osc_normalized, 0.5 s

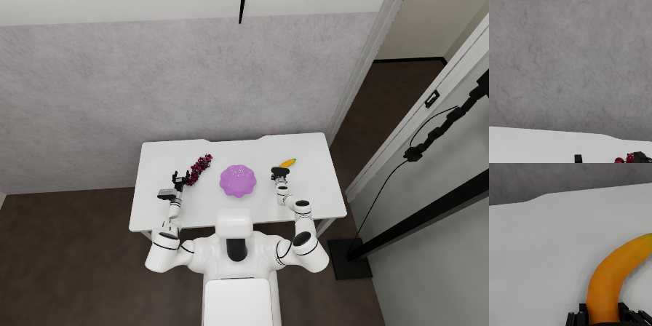R 558 -231 21, 70 -5 -71, -7 -100 0, 38. L 521 336 110, 99 -2 -11, -1 -99 16, 63. Camera -188 -29 1414, 51 0 -86, 1 -100 0

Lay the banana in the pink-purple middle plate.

[-0.035, 0.024, 0.185, 0.000, 0.000, 0.000, 1.00, 0.000, 0.000, 0.000, 0.000, 0.000, 0.000, -1.00]
